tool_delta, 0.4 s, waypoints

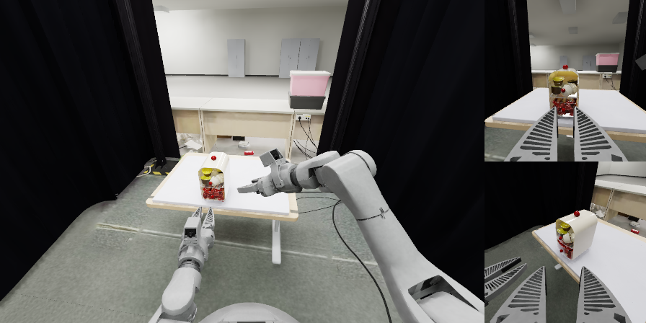R 18 442 587, -54 59 60, 74 0 67, 64. L -143 534 557, 0 10 99, 100 0 0, 29. Base. Camera 684, 0 50 87, 100 0 0

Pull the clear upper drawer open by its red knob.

R500500500500500500501 L500500500500500500501 B518492508
